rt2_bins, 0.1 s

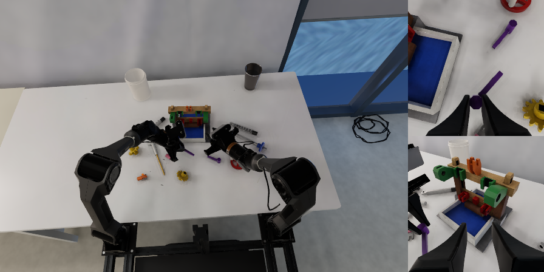R 362 -75 133, 76 53 -39, 58 -81 3, 31. L 336 58 69, 9 -49 -87, -98 -18 1, 15. Camera -124 -39 979, 49 0 -87, -5 -100 -3

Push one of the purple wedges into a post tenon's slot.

0 128 128 128 128 128 128 176 126 136 138 129 129 137 255
